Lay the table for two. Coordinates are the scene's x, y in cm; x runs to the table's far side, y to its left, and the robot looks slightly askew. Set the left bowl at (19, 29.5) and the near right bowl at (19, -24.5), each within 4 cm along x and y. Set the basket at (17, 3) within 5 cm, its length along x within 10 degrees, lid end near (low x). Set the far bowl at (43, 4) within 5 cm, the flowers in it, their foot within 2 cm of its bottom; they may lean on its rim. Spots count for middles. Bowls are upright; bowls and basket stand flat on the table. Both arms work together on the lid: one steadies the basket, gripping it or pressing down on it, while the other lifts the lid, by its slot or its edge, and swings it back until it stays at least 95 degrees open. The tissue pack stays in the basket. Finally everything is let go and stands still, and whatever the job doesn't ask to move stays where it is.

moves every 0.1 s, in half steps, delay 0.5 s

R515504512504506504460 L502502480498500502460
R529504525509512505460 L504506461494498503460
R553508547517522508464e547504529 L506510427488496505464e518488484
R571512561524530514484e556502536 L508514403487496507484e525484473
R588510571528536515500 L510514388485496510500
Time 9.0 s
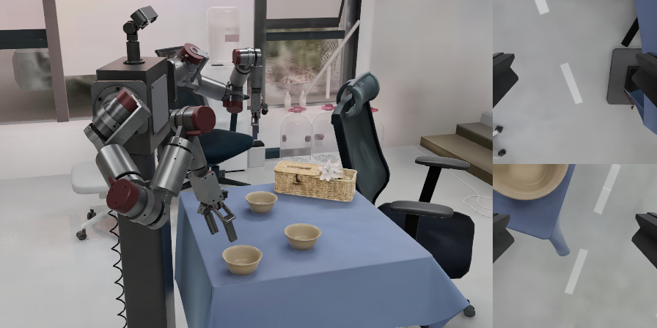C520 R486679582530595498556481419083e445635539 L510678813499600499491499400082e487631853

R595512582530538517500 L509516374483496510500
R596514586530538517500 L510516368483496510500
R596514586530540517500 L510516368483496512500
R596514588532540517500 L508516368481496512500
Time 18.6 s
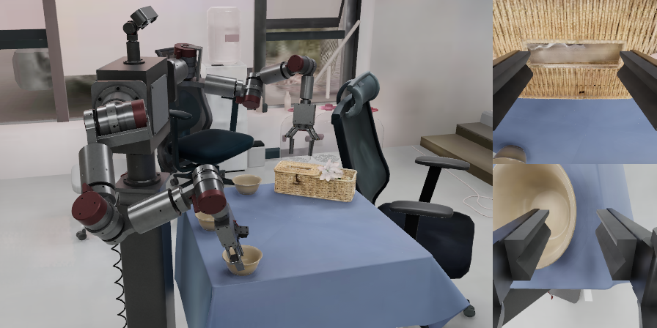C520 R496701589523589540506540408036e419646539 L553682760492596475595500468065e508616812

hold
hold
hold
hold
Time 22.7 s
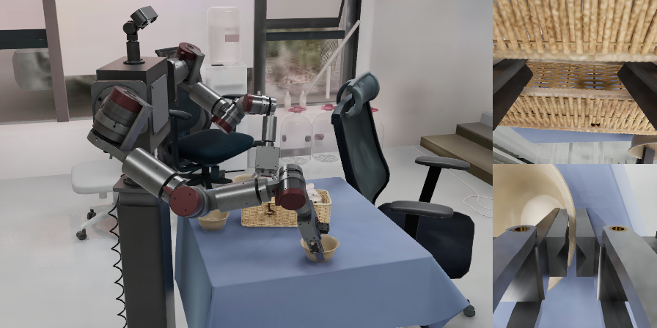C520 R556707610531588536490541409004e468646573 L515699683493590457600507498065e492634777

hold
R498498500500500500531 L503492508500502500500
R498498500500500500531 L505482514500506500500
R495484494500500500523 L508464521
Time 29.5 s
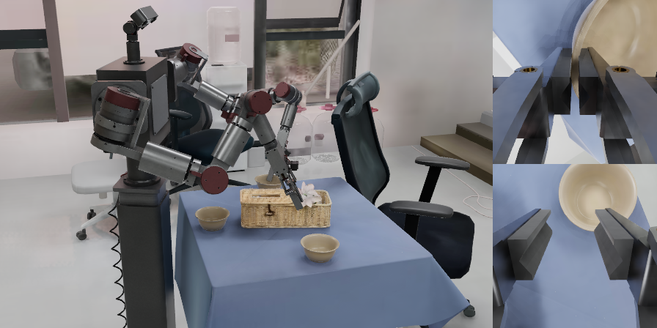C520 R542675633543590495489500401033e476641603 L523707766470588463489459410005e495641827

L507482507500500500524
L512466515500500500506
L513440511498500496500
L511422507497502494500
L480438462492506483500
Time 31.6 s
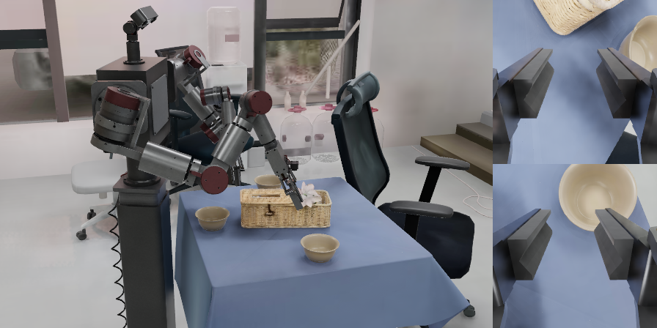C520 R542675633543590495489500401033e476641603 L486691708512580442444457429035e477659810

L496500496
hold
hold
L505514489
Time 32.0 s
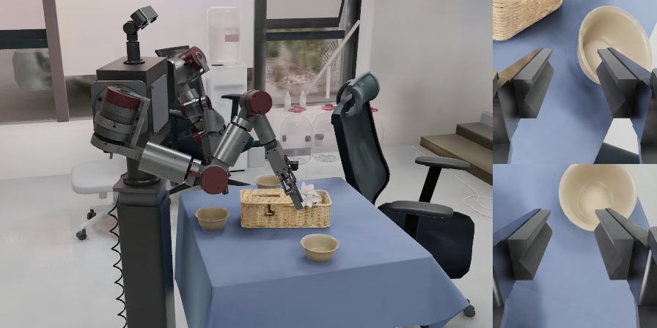C520 R542675633543590495489500401033e476641603 L476692695518575436436460434035e470664803

L508528481
L511538473
L513544466
L511542467
L509540469
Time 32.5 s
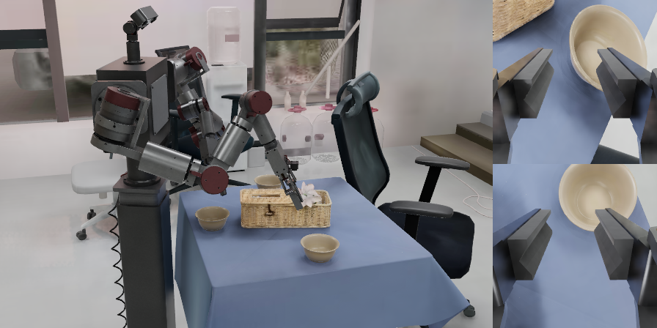C520 R542675633543590495489500401033e476641603 L476693694518575436436460435035e468664802

L507532473
L506526477
L503512488
hold
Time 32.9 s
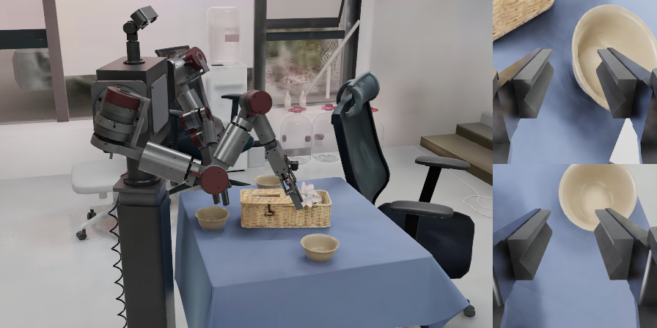C520 R542675633543590495489500401033e476641603 L478701687519575436436460434035e468664801

hold
hold
L498500500500502500465
L498500500500502500465
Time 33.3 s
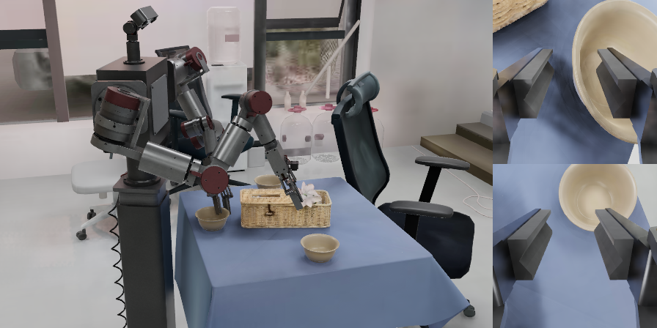C520 R542675633543590495489500401033e476641603 L480707683518575437437460434035e467664800

L500500500500500500478
L500500500500500500495
L500500500500500502495
L500500500500500500495
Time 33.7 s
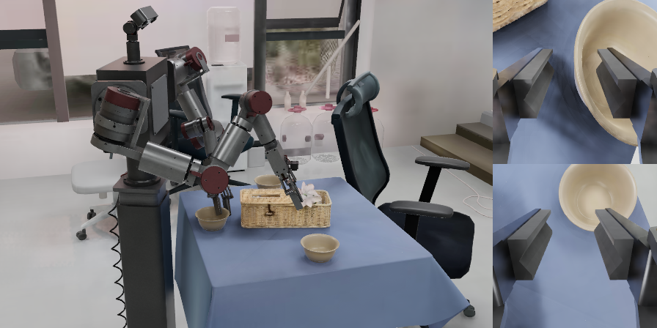C520 R542675633543590495489500401033e476641603 L480707683518575436436460434022e467664799

L498480500
L496462500
L494428497
L494404497
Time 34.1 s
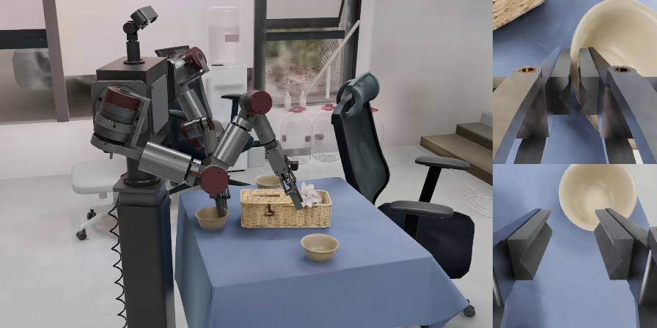C520 R542675633543590495489500401033e476641603 L479707683518575436436459435005e467664799

L513392509500496500495e549460455
L531392525500492500495e558452464
L572426555500484498495
L601462576498478498495
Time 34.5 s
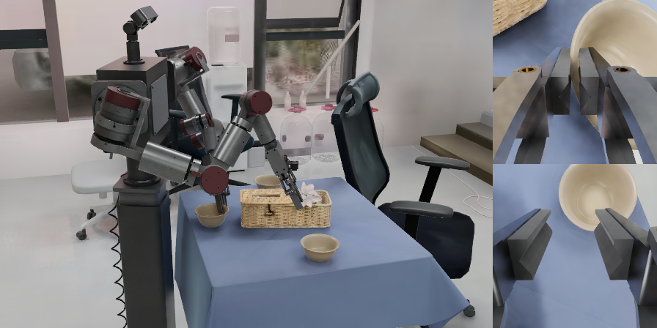C520 R542675633543590495489500401033e476641603 L479700684518576437436461434005e470662796

L614490590500476500495
L614498590500474500495
L616502592500474500495
L616502590500474500495
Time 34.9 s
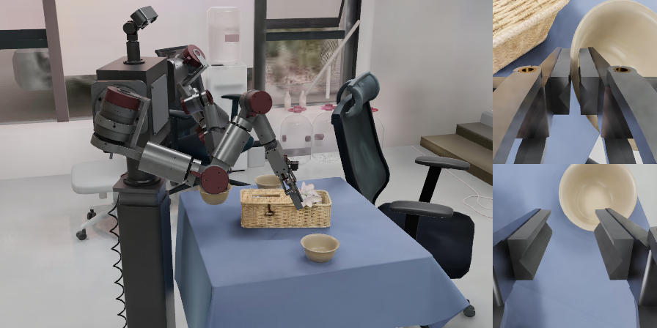C520 R542675633543590495489500401033e476641603 L485680689522575438440460431005e478657792

L620502586502472500495
L623502579502472500495
L630502565500470500495
L634504554500468500495
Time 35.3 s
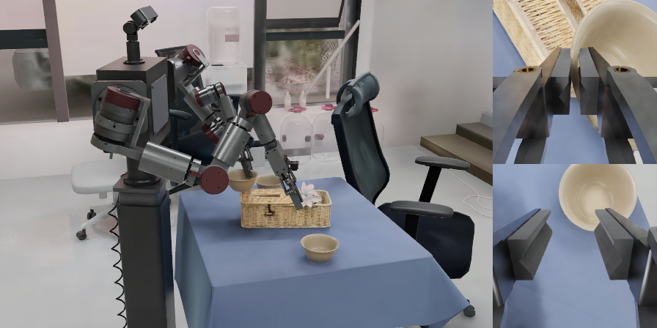C520 R542675633543590495489500401033e476641603 L509678707533575443454460421005e482655804

L639506538500468500495
L642506527498466500495
L642506511498466500495
L641508501500466498495
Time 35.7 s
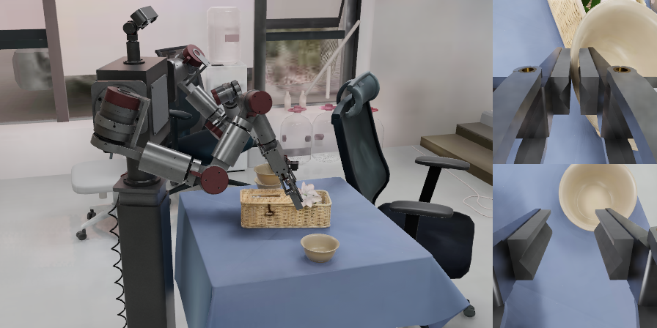C520 R542675633543590495489500401033e476641603 L534679723544575451471460413005e486653813

L628514491500470498495
L615522484500474498495
L582538475500482500495
L553550468500490500495
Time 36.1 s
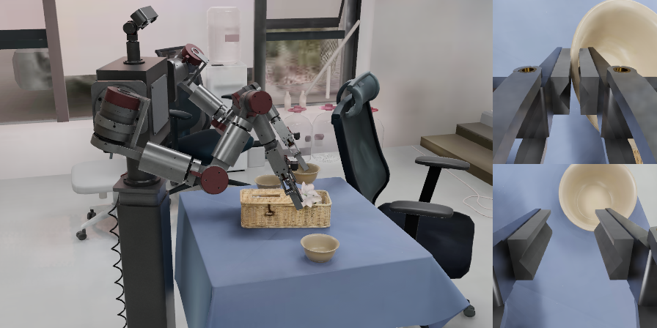C520 R542675633543590495489500401033e476641603 L564682730554576463494460408005e491648811

L528564463
L514572460
L505562467
L501550474
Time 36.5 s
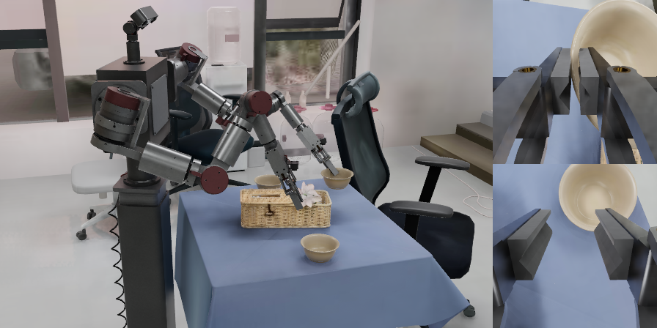C520 R542675633543590495489500401033e476641603 L588688728561575475512460409005e495642799

L500536484
L499524492
L498510496
hold
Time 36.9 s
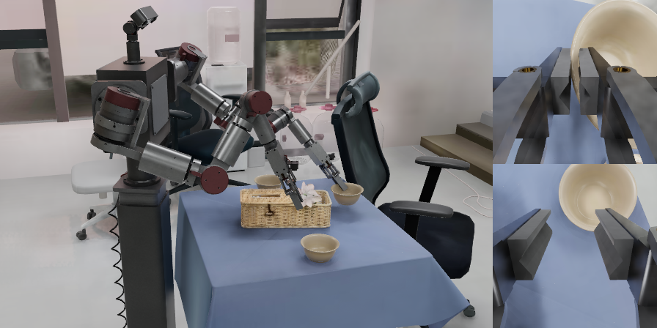C520 R542675633543590495489500401033e476641603 L593702722561575476514460409005e494640790

hold
hold
L500500500498498500520
L498498502498498500520
